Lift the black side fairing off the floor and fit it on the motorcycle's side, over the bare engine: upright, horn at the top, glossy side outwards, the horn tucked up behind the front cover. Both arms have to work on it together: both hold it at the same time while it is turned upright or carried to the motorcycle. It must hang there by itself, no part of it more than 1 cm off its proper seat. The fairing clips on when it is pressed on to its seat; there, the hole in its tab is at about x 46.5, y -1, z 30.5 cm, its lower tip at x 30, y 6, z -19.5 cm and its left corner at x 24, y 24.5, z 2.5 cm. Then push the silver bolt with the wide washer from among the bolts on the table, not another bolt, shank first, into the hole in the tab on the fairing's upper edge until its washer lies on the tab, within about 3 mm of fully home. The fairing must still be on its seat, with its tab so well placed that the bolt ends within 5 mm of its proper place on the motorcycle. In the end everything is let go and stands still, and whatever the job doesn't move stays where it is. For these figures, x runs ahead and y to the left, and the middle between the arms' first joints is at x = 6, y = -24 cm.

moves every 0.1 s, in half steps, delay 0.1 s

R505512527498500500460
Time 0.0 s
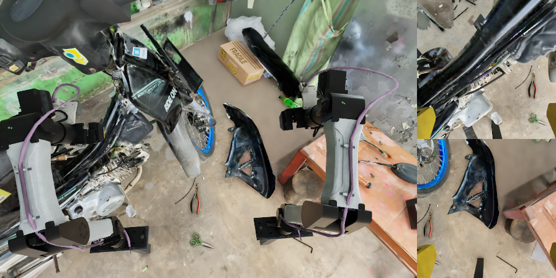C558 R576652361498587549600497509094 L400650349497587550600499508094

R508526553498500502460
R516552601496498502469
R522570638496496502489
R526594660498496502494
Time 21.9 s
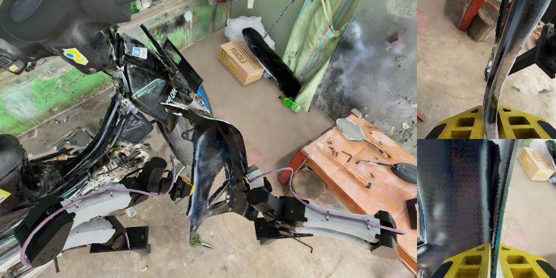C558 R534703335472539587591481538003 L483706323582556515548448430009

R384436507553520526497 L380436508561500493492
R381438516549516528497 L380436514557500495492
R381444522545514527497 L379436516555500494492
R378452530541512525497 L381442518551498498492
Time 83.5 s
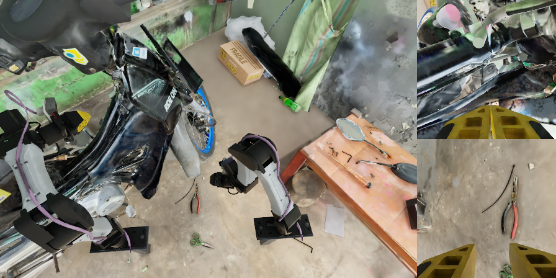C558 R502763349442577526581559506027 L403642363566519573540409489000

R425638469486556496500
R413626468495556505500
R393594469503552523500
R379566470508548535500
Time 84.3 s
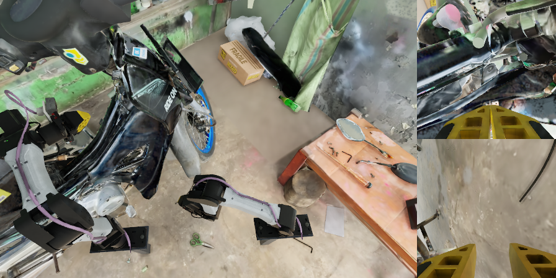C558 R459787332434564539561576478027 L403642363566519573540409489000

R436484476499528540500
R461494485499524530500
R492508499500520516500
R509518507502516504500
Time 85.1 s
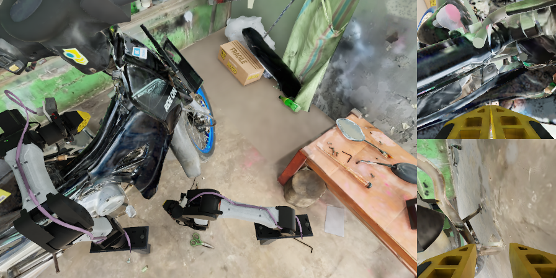C558 R443780326423545546535589471027 L403642363566519573540409489000

R520526504503506494500
R512516503
hold
hold
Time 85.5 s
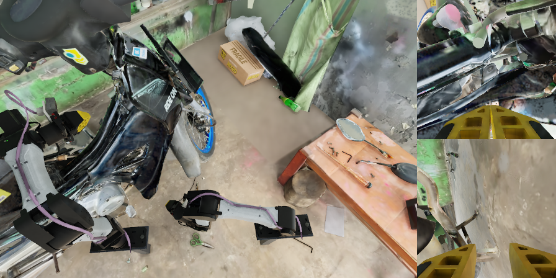C558 R446784327426546549536589471027 L403642363566519573540409489000

hold
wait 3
R500498486498490496500 L494518503493496507500
R499496472497482492500 L489536507488492515500
R504494448494466485500 L479572508477486527500
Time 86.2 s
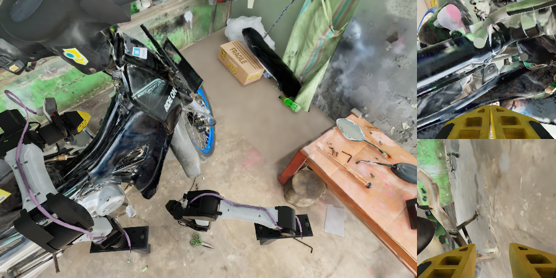C558 R446784327426546549537589471027 L403642363565521573541409489000

R504484428492452481500 L473598509465484538500
R503466410490440481500 L464626498454484549500
R498452397488432482500 L461646487445486554500
R507446388486426484500 L459650469439492559500
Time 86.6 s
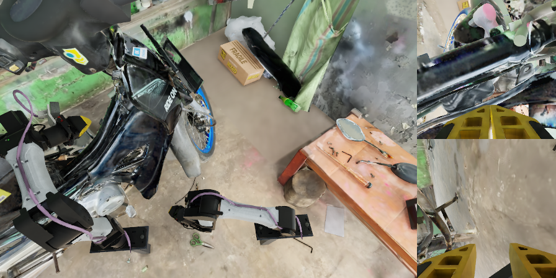C558 R451786318424557531552582475027 L399653364553541574557418505000

R522450382482424484500 L459648455436498561500
R535456389482430486500 L460632445439504557500
R540462396481436488500 L463618437442508552500
R532464417485448492500 L471594442449508540500
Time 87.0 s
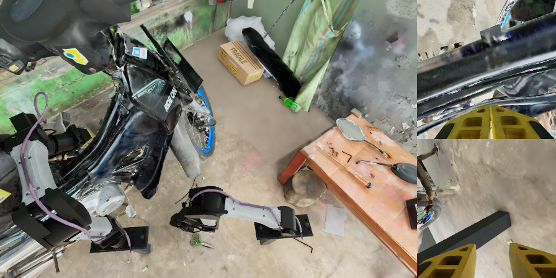C558 R456779301425566498565575488027 L392673358533574558579444526000

R526468433489458495500 L478574449458510533500
R511470457492470499500 L488552464469508521500
R503474472496480502500 L495536475479506512500
R498478484498486502500 L502526482483504504500
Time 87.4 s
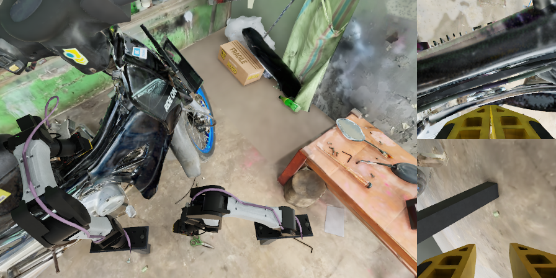C558 R460778295428568486569572494027 L389679353524585548586459530000

R497478488498490502500 L506524487486504500500
R497478490498492502500 L507522489488504499500
R497478492500492502500 L507520491488504499500
R495480495500494502500 L507518493490502497500
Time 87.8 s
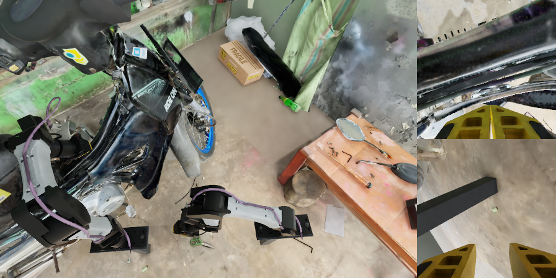C558 R460777293428568483569572495027 L389680352523586545587461531000

R494486497 L505510495494502499500
R500496498 L502504496
R504502500
R504504500
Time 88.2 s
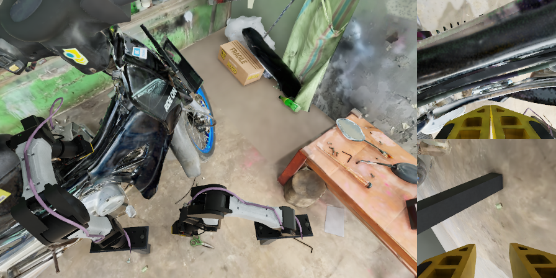C558 R459775293428567481568573497027 L390682351524588541587462531000

hold
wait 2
R494482517502504504500
R490466535501506508500
R483434562505510513500
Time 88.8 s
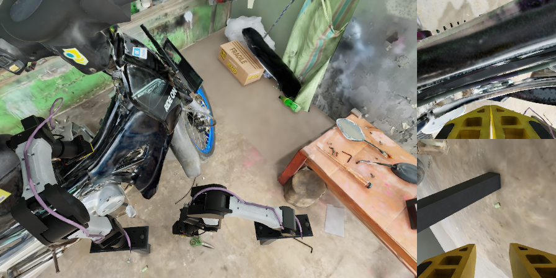C558 R460775293428567481569573497027 L390682351524588541587462531000

R474408588506514519500
R478388606509518523500
R483380611511518523500
R499384609514516522500
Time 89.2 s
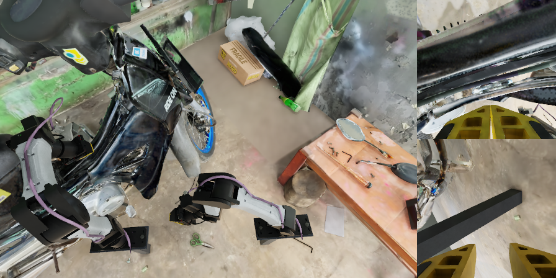C558 R457760307421560490561579493027 L390682351524588541587462531000

R507386610514516520500
R520388607516516520500
R530390606516516518500
R534392607518518518500
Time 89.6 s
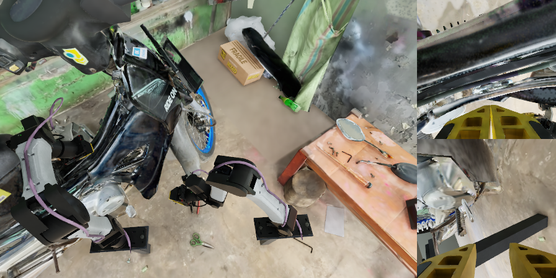C558 R458740326414550503550586493027 L390682351524588541587462531000

R534392609518518518500
R531396612520518520500
R531398614520518520500
R526408606518516518500
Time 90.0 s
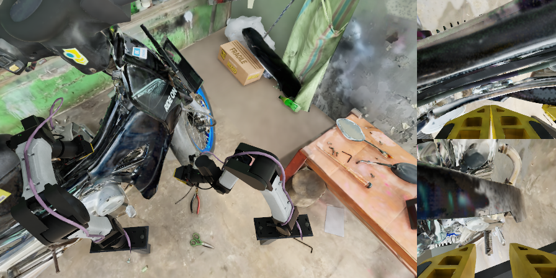C558 R463722345410539519539592496027 L390682351524588541587462531000

R517412597518514516500
R505424577516508516500
R499432560516506514500
R496456536511502509500
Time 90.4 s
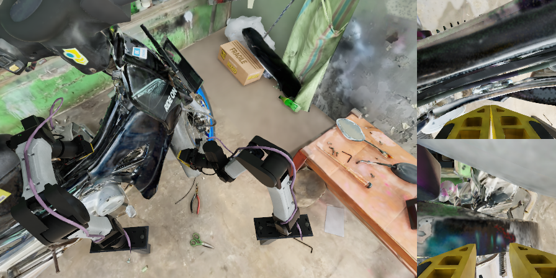C558 R467711359409531529532595500027 L390682351524588541587462531000

R494470519507500507500
R493476511505498505500
R493476509505500505500
R493476511505500505500
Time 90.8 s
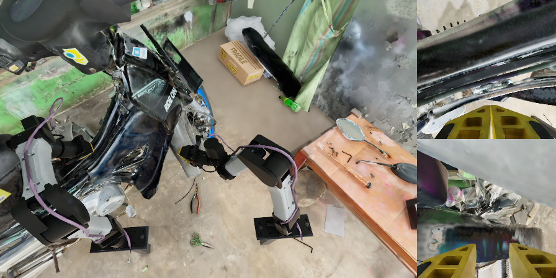C558 R467709361409530530532595501027 L390682351524588541587462531000

R492474513507500507500
R493476511505500507500
R497484508504500504500
R500490504
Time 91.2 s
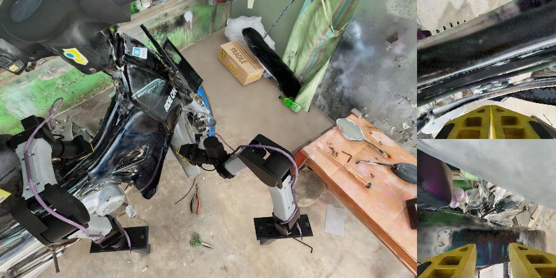C558 R467708362409528530530595503027 L390682351524588541587462531000

R498492502
R498494502
R498494502
hold
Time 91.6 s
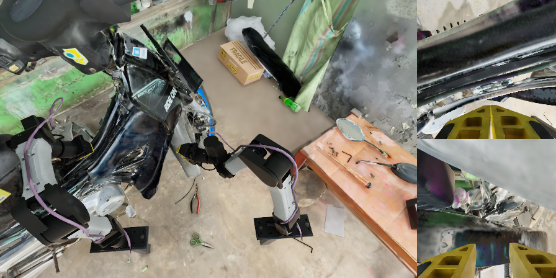C558 R467707363409527530530595503027 L390682351524588541587462531000

hold
hold
hold
hold
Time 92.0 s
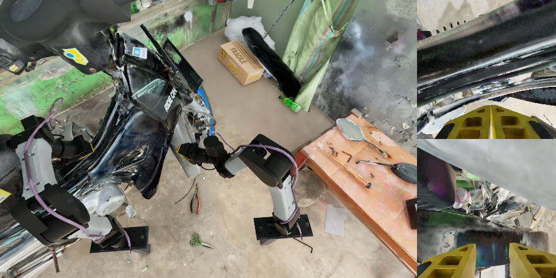C558 R466706363409527531529596504027 L390682351524588541587462531000

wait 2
R498494504503494492500
R493488507506486483500
R502478520506478468500
R515478528505472454500
R516498520502470450500
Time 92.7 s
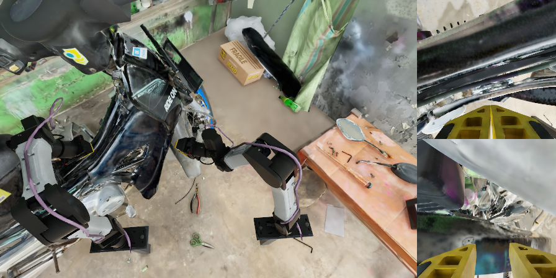C558 R465699367408529527533594512027 L390682351524588541587462531000

R511524505498470449500
R510558481489476458500
R514574469484484466500
R516574470483490476500
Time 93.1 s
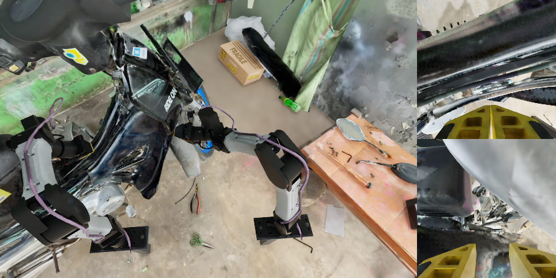C558 R465691373411540521544587522027 L390682351524588542587462531000

R511562477486494482500
R506550481487496486500
R506546485489496489500
R506542487489498491500
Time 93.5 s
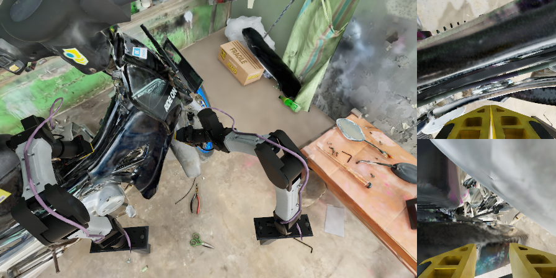C558 R466695371412545518548585521027 L390682351524588542587462531000

R503536490491498493500
R503526492495500495500
R501514494
R500506496
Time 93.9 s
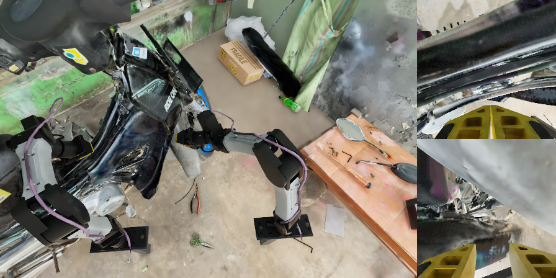C558 R467699370414549515551584518027 L390682351524588542587462531000

hold
hold
hold
R498496500
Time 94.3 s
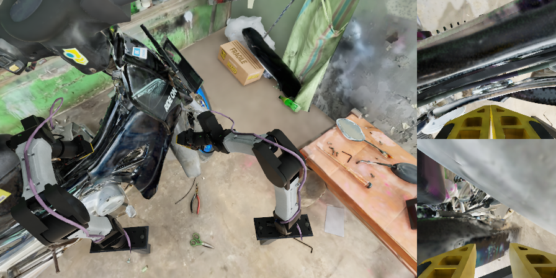C558 R467700370414549515551584518027 L390682351524588542587462531000

R498496502
R498494504
R500494504
R500496504
R500496504
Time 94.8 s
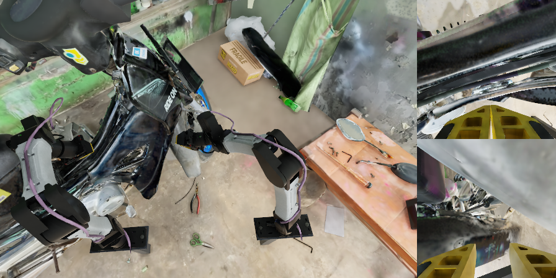C558 R467700369414549515551584518027 L390682351524588542587462531000

R500496504
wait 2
R502516484495496493500 L495492505502498500500
R504534464491492489500 L491484511506496503500
R510566429484484478500 L483470522509494505500
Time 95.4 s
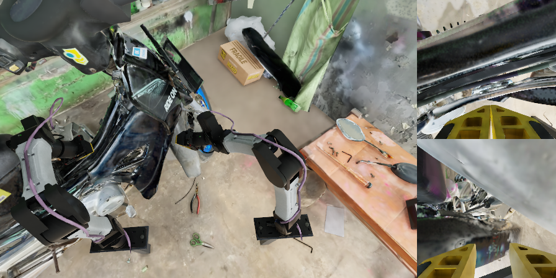C558 R467700369414549514551584518027 L390682351524588542587462531000

R518596397480478467500 L474456533515492508500
R527610368479470457500 L466448548517490508500
R533612353481462454500 L461452558517490508500
R544604344488454450500 L460470568513488506500
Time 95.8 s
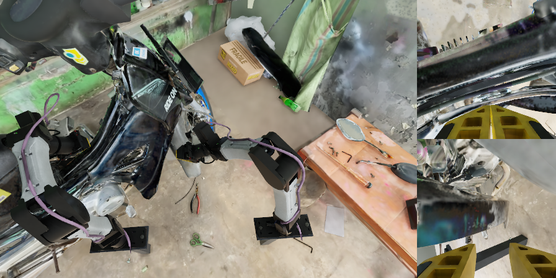C558 R467712354421561501560578518027 L387676355519585548588463530000

R553596341492448451500 L461488574510488501500
R567588339496442449500 L465502578506490499500
R579580338498436447500 L466506581504490498500
R597570340500430448500 L472512583504492498500
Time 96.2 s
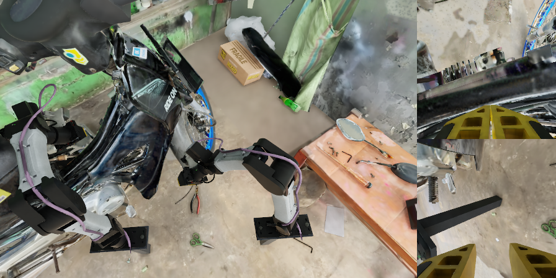C558 R472725330439576480569564534027 L383674365517583553587462531000

R611560344500426448500 L476516582502492496500
R630550350498422447500 L481524578500492496500
R644540356498418447500 L485530579500492496500
R648524374496422449500 L490534569498494496500
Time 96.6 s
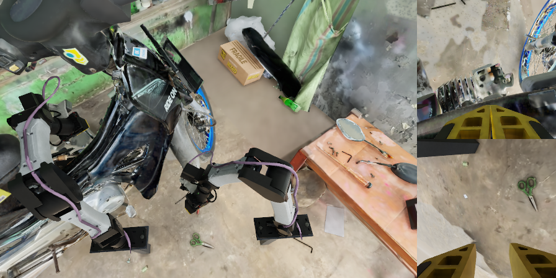C558 R484734305468587463563549560027 L381677376519582553586460532000

R647512392495426453500 L491534563498494496500
R628500422495440459500 L490528551498494496500
R609494444496452465500 L489522541498494498500
R578490469495470475500 L488514531
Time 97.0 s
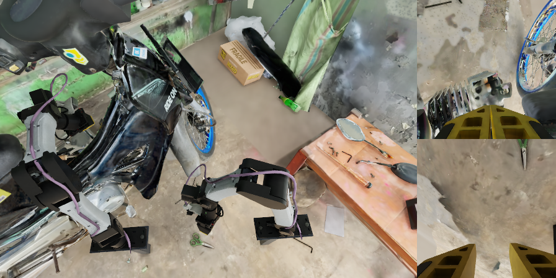C558 R500738290498591458545539580027 L382682383521583552584457534000

R558488483496482481500 L489508523
R543488491496492485500 L488506517
R537488492496496485500 L488506515
R533488492496496485500 L488506515
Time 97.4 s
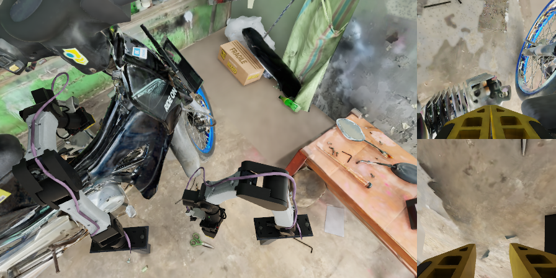C558 R504738288505591458539537584027 L382682385521583552584457534000

R533486492495498487500 L488506515
R529488493495498487500 L488506513
R521488494497500492500 L491506507
R513490495 L494504503
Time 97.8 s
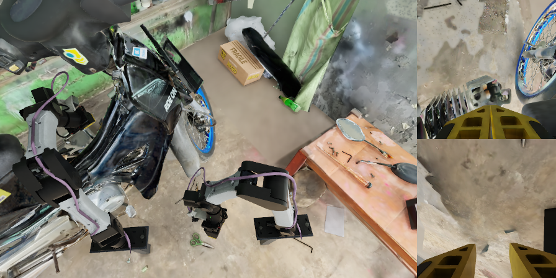C558 R507737287510590457540536584027 L381683386521582553583457535000

R506494499
hold
hold
hold
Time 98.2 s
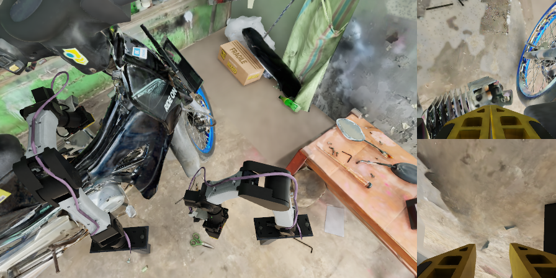C558 R508736287511589456540536584027 L381683387520583552583457535000

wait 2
R477504509505494511500 L498486496
R455508521508490521500 L497472494
R415510540518480538500 L490462479498498500500
R380512559526472551500 L486462462494496499500
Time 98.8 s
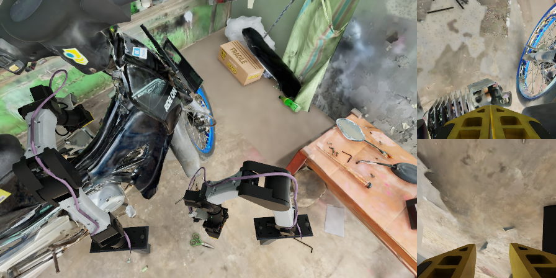C558 R507737287509590457537537585027 L380680387519582554584458535000

R349508573537466563500 L482478429492492503500
R337508584542464567500 L475488402491488507500
R334500589547466566500 L491474386498492520500
R332490593551466566500 L511452387504498531500
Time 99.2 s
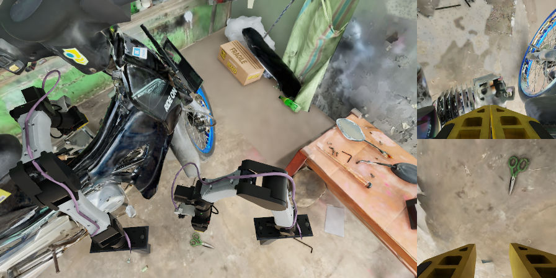C558 R489736295489595470513531594027 L377678380516584552582460540000

R328474597555468567500 L527452392506504539500
R327464599557470567500 L526466396503506543500
R331450599561472566500 L516504399491504539500
R333440601563476564500 L503534404482500534500
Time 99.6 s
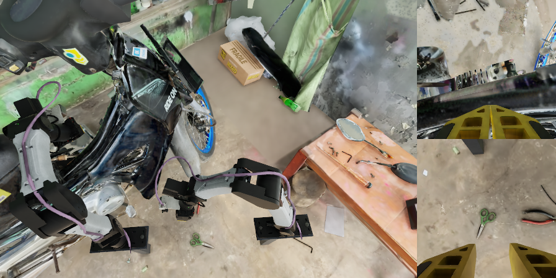C558 R467733307464593488491510599027 L381671363501584554587473540000

R339424600565480562500 L491554406474496529500
R341412600567482562500 L485560406473494527500
R349398601569486562500 L479556405473490527500
R357386602571490563500 L473550402473488527500
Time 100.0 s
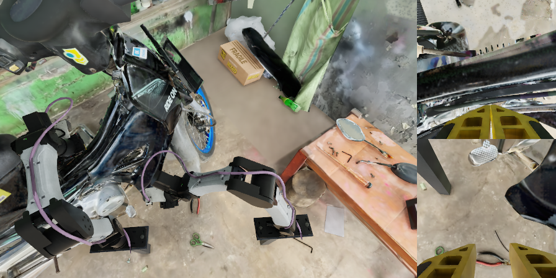C558 R447724319441581506481478596027 L381679350489590543589489544000

R374384596568496558500 L465540407477482525500
R387382587564498554500 L456532412481478524500
R409398572553502544500 L458522429486478520500
R427412560544504539500 L464512443490482517500
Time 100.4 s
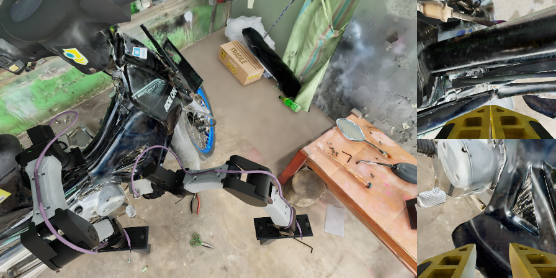C558 R432710330424561523483448584027 L377686338477592531585503553000

R449438544529504530500 L476506465494490513500
R462460534520506522500 L487504474497494510500
R471472527512506518500 L494504481497498506500
R473476523508506517500 L498502484
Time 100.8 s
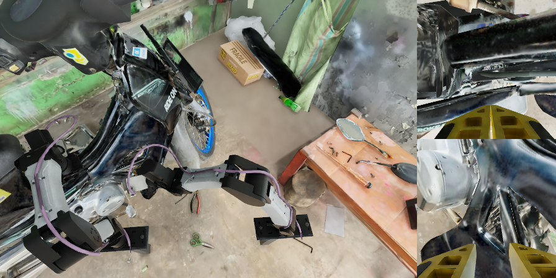C558 R427704333419552529487437577027 L374686334471592527582509557000

R473476521508504517500 L498502484
R474476519506504517500 L500502484
R478478518506504515500 L500502486
R484480512505504511500 L501502490
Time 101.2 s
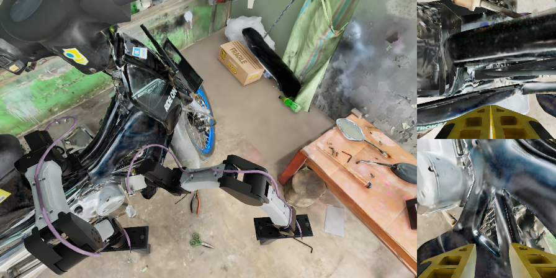C558 R426703335418549531489435575027 L373686333470591527581510557000

R489482507503502508500 L501502494
R494488503 L500504496
R498496500
hold
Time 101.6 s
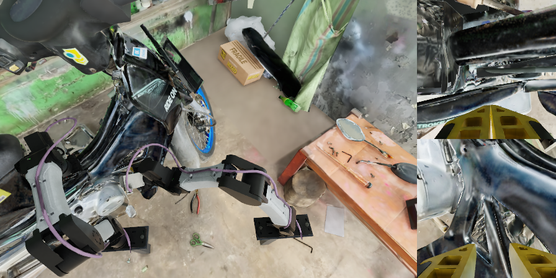C558 R424700336416544532494433574027 L373687332469591527581511557000

R502506498
R502506498
R502506498
R502504498
R502504498
R502506498
R502506498
R502504498
R502504498
R502504498
R502504498
R502504498
R502504498
R511524489484500500500 L507496509502504498500
R521544476470500500500 L514492516504506498500
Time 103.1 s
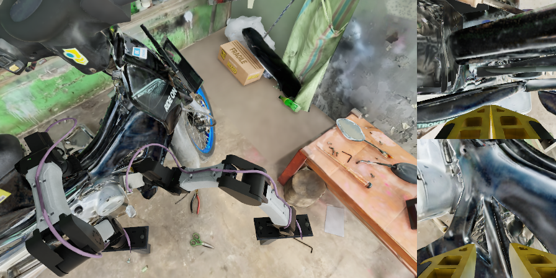C558 R424701336416544532494433574027 L373687332469591527581511557000

R543578459446502500500 L527484529508512497500
R559596444425502501500 L538474541513516495500
R576598438407508505500 L546462552517518492500
R584586435394516508500 L548452558521518490500
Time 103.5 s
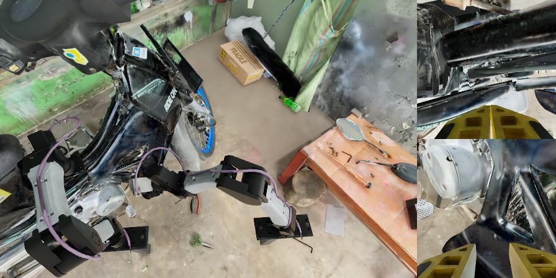C558 R432716331420556522492455589027 L376686335472591529585509553000

R589562446390526511500 L549446560525516491500
R586538454388532513500 L552448556523514489500
R575506475391540517500 L556446555524514487500
R565480492393546520500 L554442553524512487500
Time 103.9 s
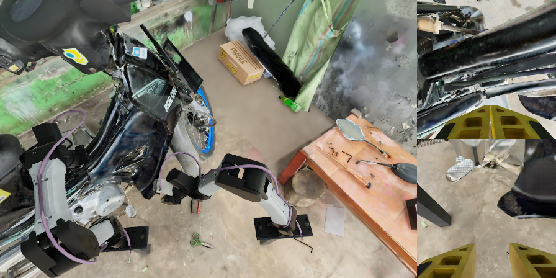C558 R451736324426567502508506599027 L383680342478589540589502545000

R548446520396552528500 L556442551524512485500
R536422540399556535500 L559444547522512484500
R522392571406556545500 L561444545522514482500
R516372590412556550500 L563444544520514482500
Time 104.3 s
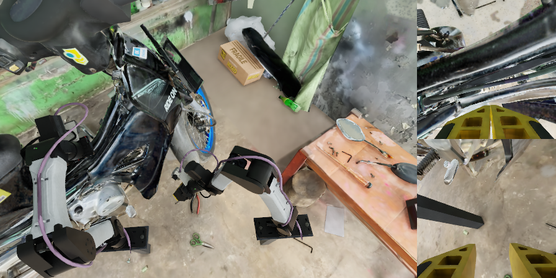C558 R463736329421561494536554576027 L391673349485585550592493538000

R512354604423552555500 L566446540520514482500
R512346608431546558500 L568446538518514480500
R516342607441538560500 L570448536516516480500
R522344607449532558500 L570446534516516480500
